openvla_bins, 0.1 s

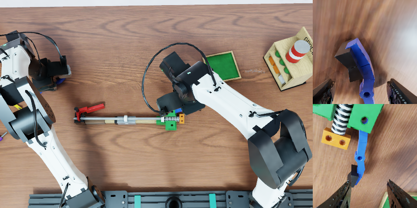R 101 -8 855, 7 19 98, -39 -90 20, 37. L -390 -83 981, 8 27 96, 30 91 -28, 51. Camera 905, -4 -33 -94

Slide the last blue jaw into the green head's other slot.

128 128 128 128 128 128 103 128 127 128 128 128 128 141
